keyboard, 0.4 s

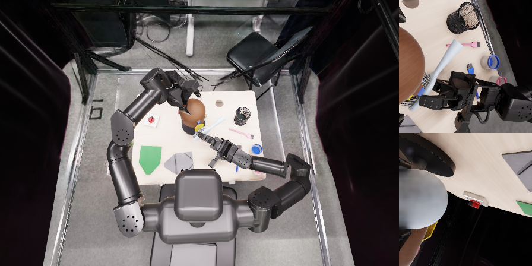R 24 1169 403, -79 19 58, -37 -91 -20, 70. L -9 994 497, 57 77 -30, -46 0 -89, 101. Camera 1270, 1 94 33, 100 -1 0

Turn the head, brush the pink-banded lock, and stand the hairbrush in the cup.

R> d2 f16 s5 x20
